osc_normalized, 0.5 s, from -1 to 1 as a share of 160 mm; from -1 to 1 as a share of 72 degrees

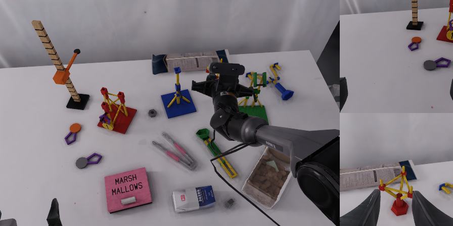R 517 -134 149, 94 -9 -32, -13 -99 -9, 33. L 169 324 146, 91 19 -36, 15 -98 -13, 105. Camera 3 5 707, 58 1 -82, -4 -100 -4

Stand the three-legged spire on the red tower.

[0.150, -0.001, -0.529, -0.048, 0.057, -0.101, 0.37, 0.000, 0.000, 0.000, 0.000, 0.000, 0.000, -1.00]
